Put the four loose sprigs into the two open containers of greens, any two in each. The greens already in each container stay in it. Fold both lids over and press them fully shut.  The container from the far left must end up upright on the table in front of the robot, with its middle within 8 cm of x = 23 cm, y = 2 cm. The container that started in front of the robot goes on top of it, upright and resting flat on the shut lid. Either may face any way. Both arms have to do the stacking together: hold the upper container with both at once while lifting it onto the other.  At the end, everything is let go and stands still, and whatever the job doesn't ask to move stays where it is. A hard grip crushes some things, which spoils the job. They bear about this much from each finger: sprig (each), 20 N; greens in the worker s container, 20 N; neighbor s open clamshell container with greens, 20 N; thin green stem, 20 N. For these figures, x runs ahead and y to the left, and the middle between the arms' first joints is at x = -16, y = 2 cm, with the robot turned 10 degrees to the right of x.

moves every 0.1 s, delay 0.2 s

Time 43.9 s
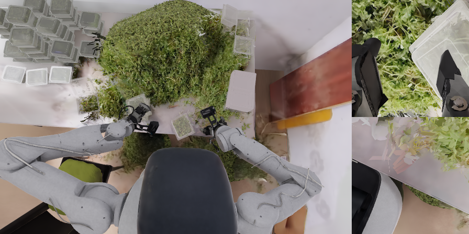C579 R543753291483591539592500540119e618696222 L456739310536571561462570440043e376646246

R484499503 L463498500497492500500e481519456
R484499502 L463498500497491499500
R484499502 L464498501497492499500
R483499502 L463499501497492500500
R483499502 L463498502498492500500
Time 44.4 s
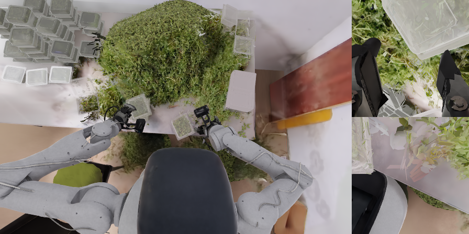C579 R535753292483591539592500540119e613700228 L436739309526576559469565430043e368655225

R483499502 L464498502498492499500
R484499502 L464500502497490499500
R484499503e491499515 L463501503497490500500e501506484
R484499502e491498515 L464504504496489500500e500499493
R484498503 L463508503494489500500
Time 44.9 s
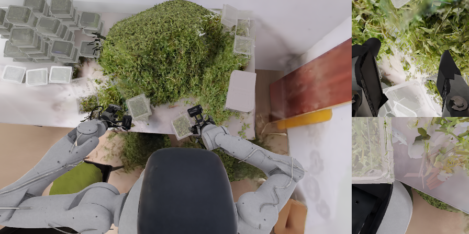C579 R528753292483591538592501540119e608702234 L420739309518579559479562424043e366663212

R484499503 L464510504494488501500
R484499502 L464510506494486501500
R484499502 L466511506494486501500
R484500502 L466511507494486501500
R484501501 L465512507493486501500
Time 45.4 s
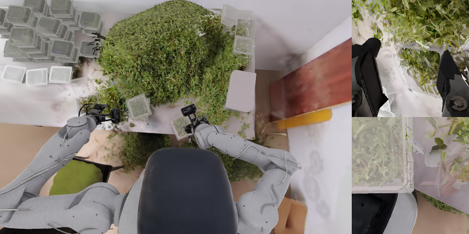C579 R521752293483591539592500540119e603703240 L402744312505585552497553415043e366662213

R484502500 L465512507493487501500
R484502500 L466513506495489501500
R484503500 L466514504495490501500
R486504500 L470516499496493501495
R488504499e492499508 L475514499498496501495
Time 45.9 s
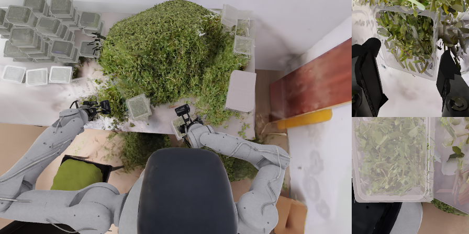C579 R513753293483591539592500540119e598704244 L386751315494590543516543411043e366657221

R491503499e494498507 L480513497
R495501501 L488507499
R495501501 L491506498500499500495
R495501501 L492507498500500500495
R495501500 L490508497
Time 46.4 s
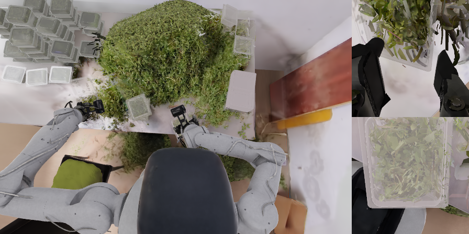C579 R510755293483591539592500540119e595705247 L377755314492591541519542411037e367656223

R496501501 L491506498
R497501501 L493504499
R498501501 L494504499
R498501500 L495504499
R497501500 L495504499
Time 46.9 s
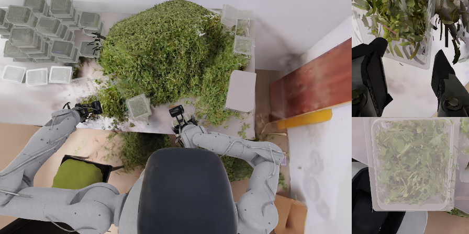C579 R508755293483591539592500540119e593705247 L373758313492591541519542411034e367656223

R497501500 L495504499
L496502500
L498501500
hold
hold
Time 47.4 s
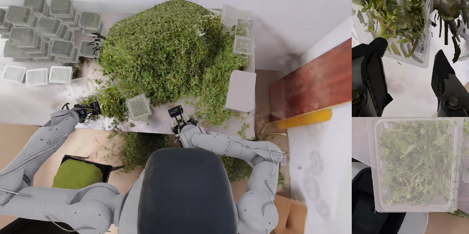C579 R507756293483591539592500540119e592706247 L372759313491591541519542411034e367655225

R500503501500499500500 L500504500
R500506501 L500508500
R500514499 L500517499500500500495
R500520498 L501523498500500500495
R500516497 L500517496
R500515497 L499515497
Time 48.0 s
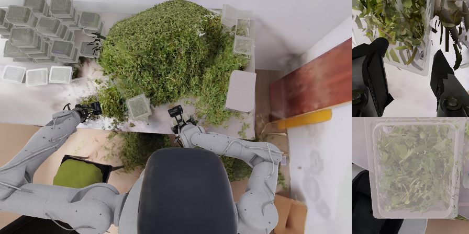C579 R507761293482590539591500541119e592708246 L372765313492590542519543412029e368654229

R499514499 L499514501
R500514497e497511489 L500513499
R499511497e497512489 L499511500
R499510497 L499510502
R500509498 L499508502
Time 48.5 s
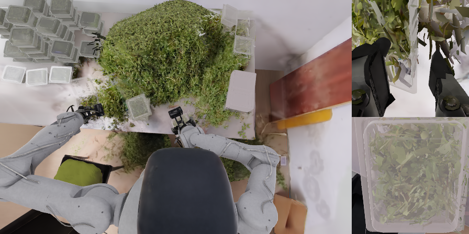C579 R507766293483590539591500541119e591711243 L372771314492591541519542411029e370653236

R500506499 L499505502
R500505500 L499504502
R499505500 L500504503
R499506499e497508491 L500505503
R499506499e497509490 L500505504
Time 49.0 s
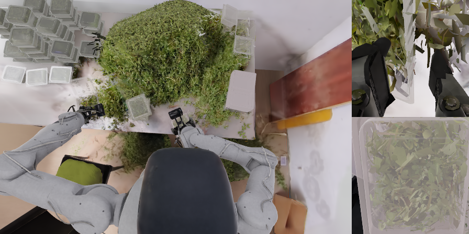C579 R507769293483590539591500541119e590713240 L371774314491591541519542411029e372654240

R500506497 L500504503
R500503498499500500495 L500502502500500500495
R500501500500500500495 L500500501500500500495
R500500500500500500492 L500500501500500500492
R500500500500500500492 L500500501500500500492
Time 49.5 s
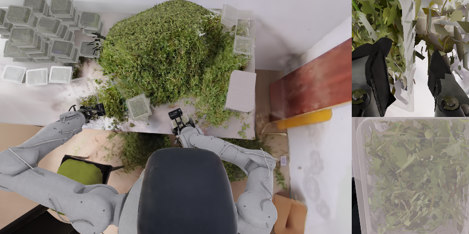C579 R507771293483591538591500541116e589715238 L371775315491591541519542411025e373654242

R500500500500500500492 L500500501500500500492
R500500500500500500492 L500500500500500500492
R500500500500499500492 L501500500500500500492
R500500499500499500492 L501500500500500500494
R500500500500500500492
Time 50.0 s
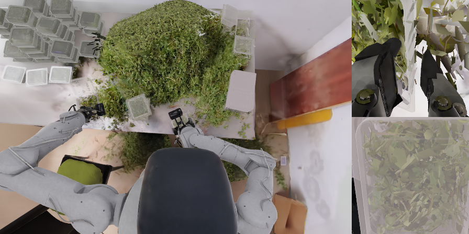C579 R507771293482591539591500541103e589715238 L371775315491591541519542411011e373654242

R500500500500500500492
R500500500500500500492
R500500500500500500492
R500500500500500500492
R500500500500500500495
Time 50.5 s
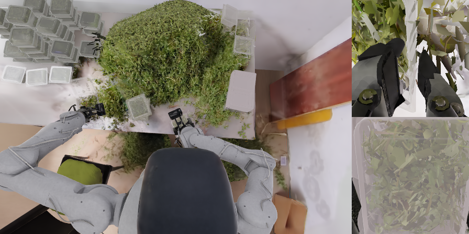C579 R507771293482591539591500541094e589715238 L371775315491591541519542411010e373654242

R500500500500500500506
L500500500500500500495
L500500500500500500495
L500500500500500500495
L500500500500500500506
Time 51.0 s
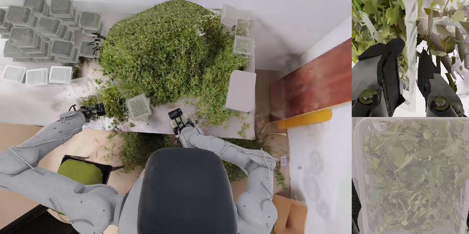C579 R507771293482591539591500541094e589715238 L371775315491591541519542411010e373654242

hold
hold
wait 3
R503500500500497500500 L500496500
R507500500500494500500 L500492500
R515500501500488500500 L501483500
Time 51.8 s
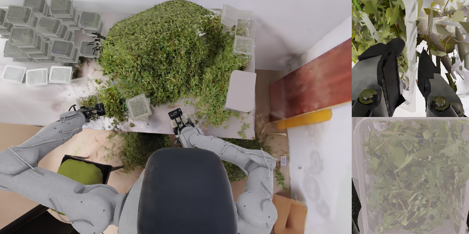C579 R507771293481591538590500543094e591714238 L371775315491591541519542411010e372654241

R521500502500484500500 L503476501
R526501504500483500500 L508470500
R528501504500482499500 L513468499
R529501504501483498500 L518468498
R529501504501483499500 L519467499
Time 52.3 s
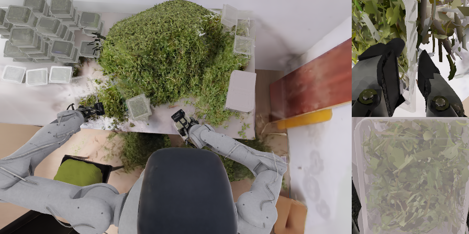C579 R514770293470590530574502568094e600709235 L375764313491591539518541410010e369654231

R528501503500482499500 L520466499
R530501505500483498500 L520467500
R529501505500482498500 L522470499
R529501505501482499500 L523472497
R528501505501483499500e510490495 L526476495
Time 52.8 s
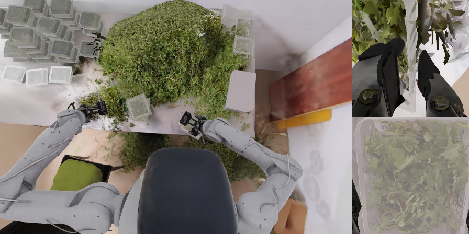C579 R526770293460590517543501590094e610701232 L386748310491591540518541411010e366659218

R529502504500483498500e508492497 L528478495
R527502504500482499500 L530482494e500495502
R528502505500482499500 L531484495501499499500e500492506
R529502505501483498500 L532488493
R528502504501483498500 L533489494
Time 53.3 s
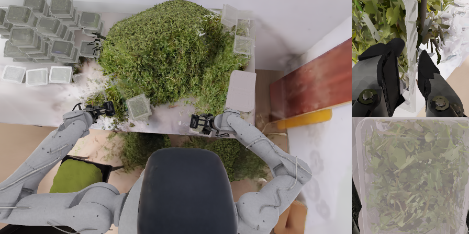C579 R536770293456590504512501599094e614696232 L399740307491591541520542411010e366659217

R528502503500482498500 L534491495
R528502504500482498500 L535493496
R518502504500490499500 L535496497
R514502504500497497500 L535498498
R507502502501500498527 L535499498
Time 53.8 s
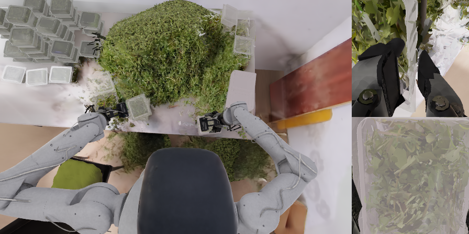C579 R546770294456590492483501599093e615690235 L417736304492591541521542412010e368653227

R504502500501500498527e502488505 L536500498
R502501499500500499519e502486507 L536500499e516492538
R502499501 L536500499e518496537
R502494502 L537500499
R503490500 L537500499
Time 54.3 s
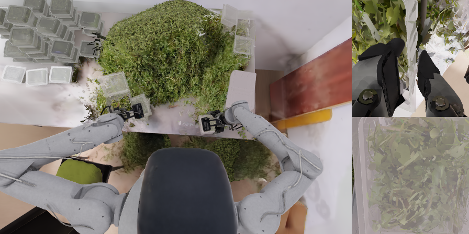C579 R548770294458591492483501599119e617684238 L436736303491591541520542411010e377646247

R507480500500498500500 L536500499
R510472501501496499500e508471503 L536500500
R514475503501496499495e507460507 L536500499
R518482503501496499495 L536500499
R525490503501496498492 L536501497
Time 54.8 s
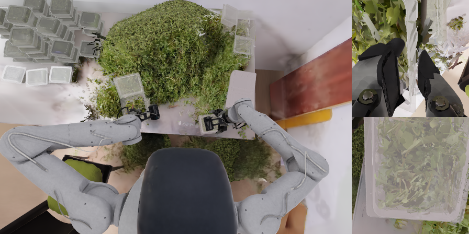C579 R550761294458590490478501598118e618677238 L453736301491591541520541411010e389644262

R528493502501496498492 L536501496501499500500
R530496503501496497492 L536502494
R530497503501495498492 L536502494
R531498502501495498492 L536503493
R532499501500496498492 L536503493e541495517
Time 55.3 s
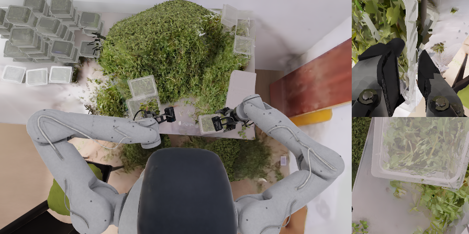C579 R561759295461591487469500595106e619663241 L470737298491591541521542412010e406645275

R531499501500496498492 L535503493e543492515
R532499501501495498492 L534502496
R532499501501495498492 L531507496
R532499500500495499492e496483503 L528511494
R531499499500495499492e495480505 L521518495e531505505
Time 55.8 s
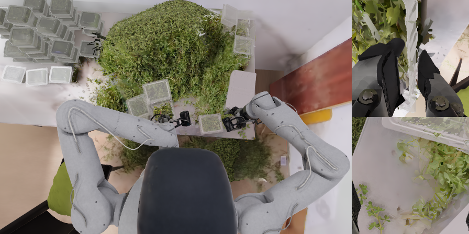C579 R576759295465592484458499591091e619657241 L489740293491591541520542412010e426645282

R533498499500495497492 L518522496e529505504
R532498497501495498492 L510528499
R532498495501494499492 L506533499
R530501494500495499492e495485504 L503536498
R528504494500495499492e493486506 L504536499
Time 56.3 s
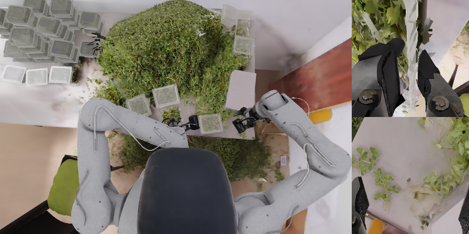C579 R589759294468593482448499586077e617653243 L495753291491591541520542412010e438652284

R525508494500496498492 L503536499
R521510494500497498492 L502533499
R515508494499498499492 L501522499
R513510494499499500492 L501518501
R512512495499499500492 L502517502
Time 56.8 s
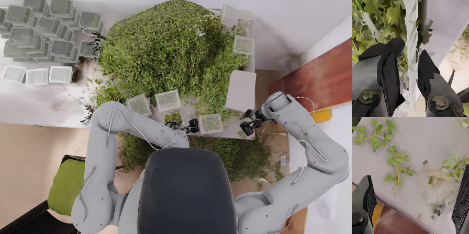C579 R596764293471594481443500582064e615652245 L497767289491591541520542411010e442663284

R512513494499499499492e495501507 L501516501e499518498
R510510495499499499492 L501511501e497514498
R511507495499500499492 L499507501
R510505496500500500492 L499505503
R509503496500500500492 L499504504
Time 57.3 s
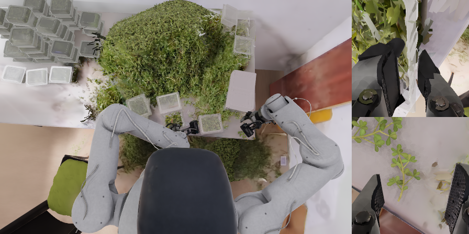C579 R598770292472594480442500582051e614655247 L497773289491591541520542411010e443668283

R508503496499500500494 L499504503
R508503497 L500503503
R508503497 L500504502
R508501497 L500503502
R507498497 L500502502e496506499
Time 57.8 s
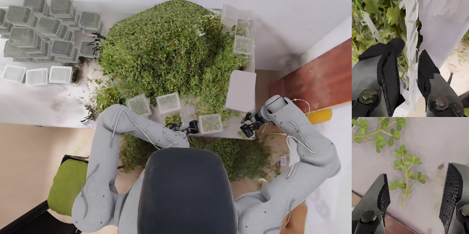C579 R599774291472594480442500582044e613657248 L497775289491591541521542412010e443670283

R506497498 L500501503e496505499
R506496498 L499500502
R506496498 L499500502
R506496498 L499500502
R505497499 L499500502
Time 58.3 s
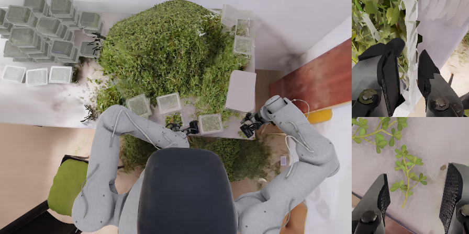C579 R599774291472594479442501582044e613657248 L497775289491591541520542412010e442671282

R503498500
R502499500
hold
hold
hold
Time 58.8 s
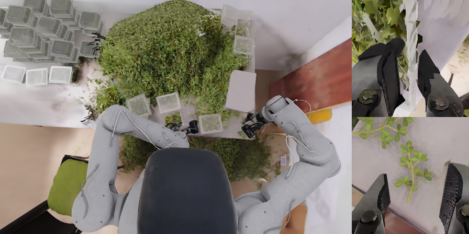C579 R600773291472594479442501582044e613657248 L497775290491591541521542412010e442671282

R501502500500499499500 L501500500500501500518
R501505499 L501500500500500500518
R502512498501498500495 L500500500500500500513
R502517497500498500495
R502519497499499499495 L500495498
R500518499 L501490496
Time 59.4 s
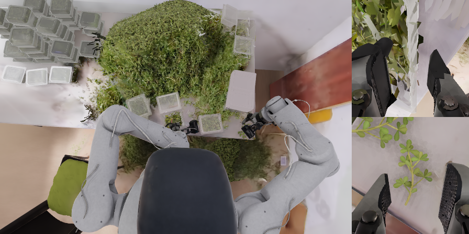C579 R601776291473594480441500580040e613659249 L497775290491591541520542412027e442670283

R499513499500500500495 L501478495
R499508498 L501470493
R500503499500500500492 L497468496498500498500
R500501499500500500492 L492471499497501496500
R500501499500500500492 L483473505495500494500
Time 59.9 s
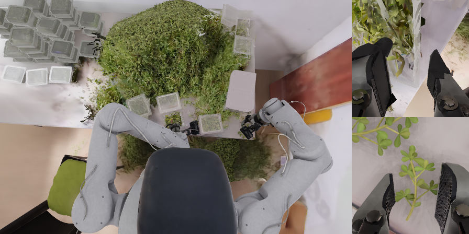C579 R601781291473594479440500580033e611662251 L497765287492591540520541411027e437664283

R500501499500500500492 L479475507494501492500
R500501499500500500492 L475477511493500491500
R500501499500500500492 L474478510493500491500
R499501499500500500492 L474477511493499491500
R500500500500500500492 L474477511493500491500e445494473
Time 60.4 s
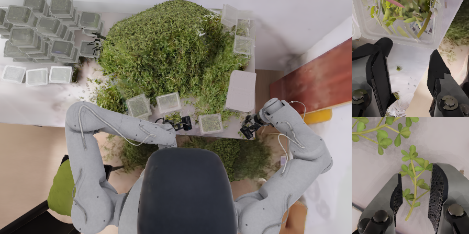C579 R601781291473594480440500580021e611662251 L487753290505596529523527406027e415656279

R500500500499500500495 L473479513494500491506e449497470
R500500500499500500495 L473482514494499491506
R500500500500500500506 L472485515494499492509
L471486518495499492506
R499494500 L470488519495499493511
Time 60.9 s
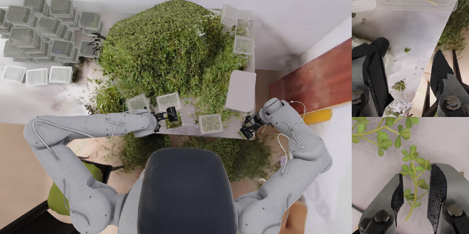C579 R601782290473594479440501580020e611662251 L474744295520597516524511403034e392653267

R498489501 L470490519495499494508
R497478501500502500500 L470491520495499494512
R496469501500504500500 L470492521495499493509
R494464503501504500500 L470492521495498493513e488506484
R493464503501504501500 L469492521495498494509e491506488
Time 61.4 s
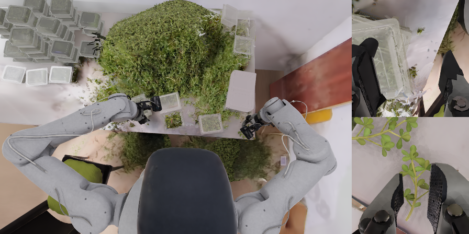C579 R599773290473594479443502582020e614657248 L458739305532595504523497403053e381652256

R489469502501505501500 L469493519495499494512
R486474502501505500500 L470493519495499493508
R479480502501505500500 L470492519495499493513
R474484503501506501500 L469493520495499494509
R469491502500506501500 L481496513497499497505
